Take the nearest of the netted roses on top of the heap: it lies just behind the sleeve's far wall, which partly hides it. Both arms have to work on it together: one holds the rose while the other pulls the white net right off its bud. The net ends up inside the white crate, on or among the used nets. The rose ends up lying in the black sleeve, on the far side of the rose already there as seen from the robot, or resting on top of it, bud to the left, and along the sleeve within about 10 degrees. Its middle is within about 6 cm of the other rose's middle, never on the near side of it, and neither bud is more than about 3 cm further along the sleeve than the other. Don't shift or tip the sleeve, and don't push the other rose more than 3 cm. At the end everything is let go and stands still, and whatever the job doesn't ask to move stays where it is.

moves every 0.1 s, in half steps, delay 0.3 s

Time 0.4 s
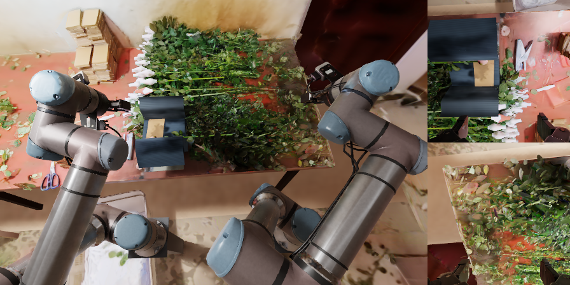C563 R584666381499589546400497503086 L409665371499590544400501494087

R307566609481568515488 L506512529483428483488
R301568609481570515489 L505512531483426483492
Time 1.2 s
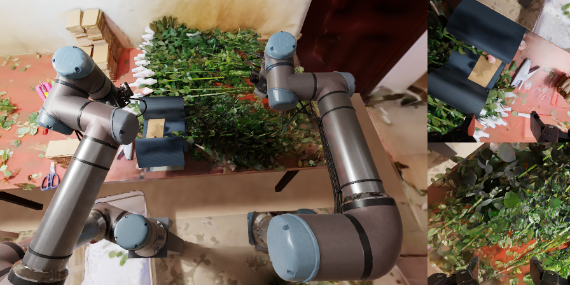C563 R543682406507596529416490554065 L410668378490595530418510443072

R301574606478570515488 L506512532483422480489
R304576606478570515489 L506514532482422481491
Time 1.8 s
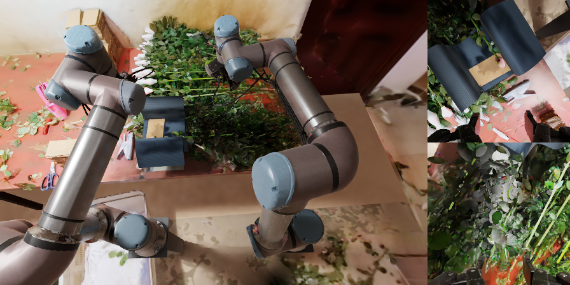C563 R507694425506599512448493585048 L412670383491599515455509411058

R380632562486542509492 L504510525486440485492
R406638548491532508493 L504508522488448487494
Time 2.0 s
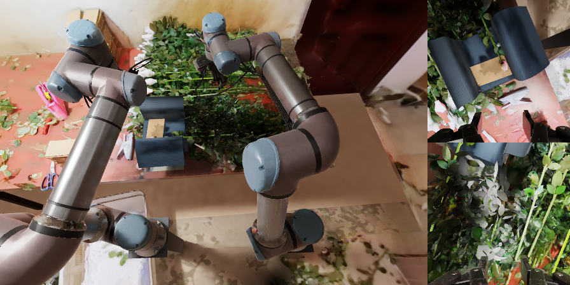C563 R496700431504600507461495592042 L412671385493599510471507405054

R437620532493522505500 L504506517491460489495
R460598521497514503500 L504504514494468492500
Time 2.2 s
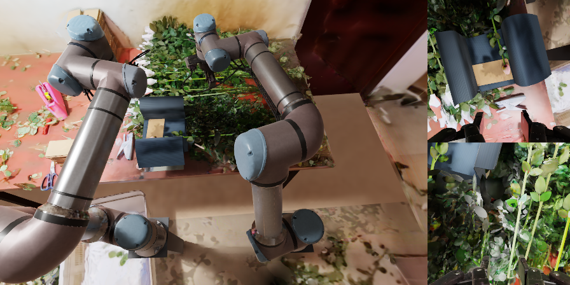C563 R487707436502600504471497596038 L412672387495600506486505401050

R478566513499508501500 L502504510496478496500
R489542506 L500502506497486497500
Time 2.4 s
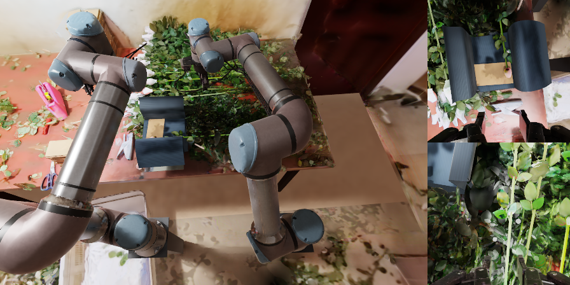C563 R481715440501600501479499598034 L413672388497600502497502400047

R493526502 L500500503499492499500
R497514500
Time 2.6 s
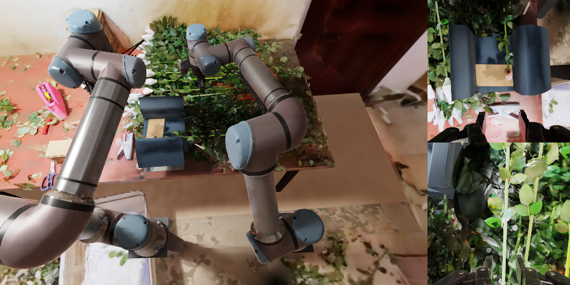C563 R479721441500600500482500598032 L413673389499600501504501400045

R497508500
R499506499
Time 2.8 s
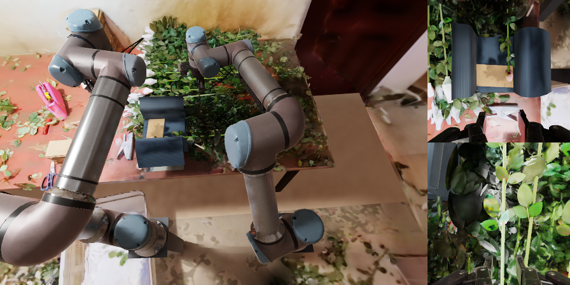C563 R478724442500600500483500599032 L413673390500600500507500400044

R499504499
hold
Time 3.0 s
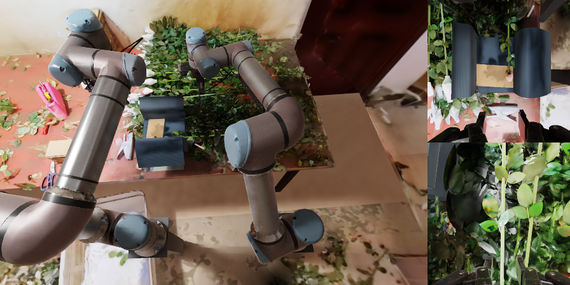C563 R478724442500600500483500599032 L413673390500600500509500400044

hold
hold
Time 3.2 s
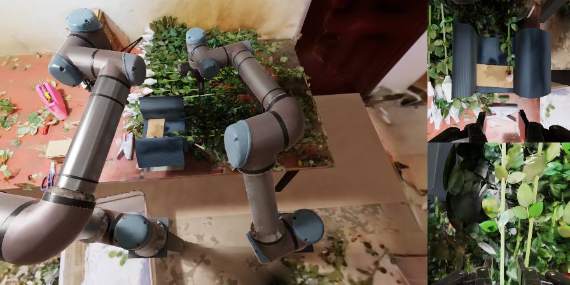C563 R478725442500600500483500599032 L413673390500600500509500400044

hold
hold
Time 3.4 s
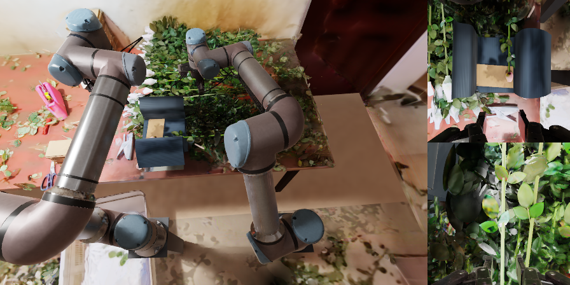C563 R477725442500600500483500599032 L413673390500600500509500400044

R497506500
R494514498
R493530499
R491544498
R493546499
R496544499
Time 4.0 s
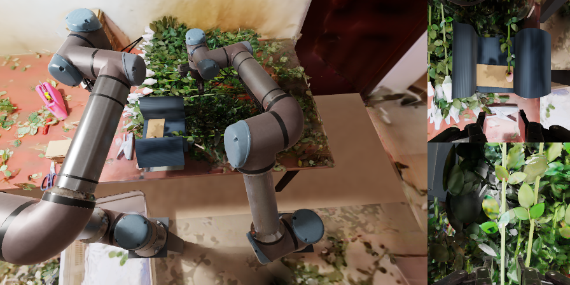C563 R477726441500600500483500599032 L413673390500600500509500400044

R497534500499500501468
R499524499499500501468
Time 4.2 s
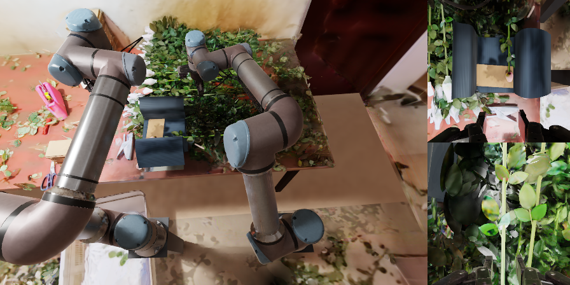C563 R477728441500600500483500599032 L413673390500600500509500400044

R500516500499500501468
R500508500
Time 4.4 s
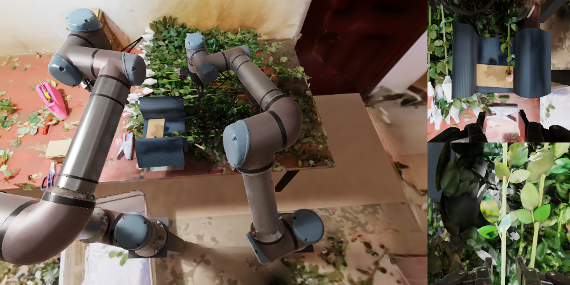C563 R476731441500600500483500599032 L413673390500600500509500400044

R501504501500500500481
R501502501500500500494
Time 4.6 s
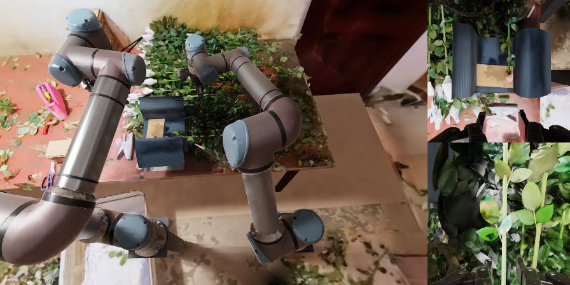C563 R476732441500600500483500599026 L413673390500600500509500400044

R501502501500500500495
R501502501500500500495
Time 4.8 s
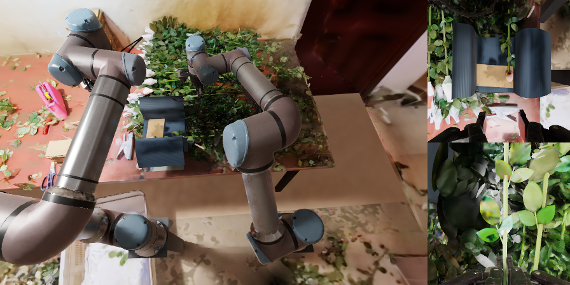C563 R476733441500600500483500599006 L413673390500600500509500400044

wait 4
R500486500
R500474500499502499495
R500438500499508499495
R500404500501512499495
R499362501501514499495
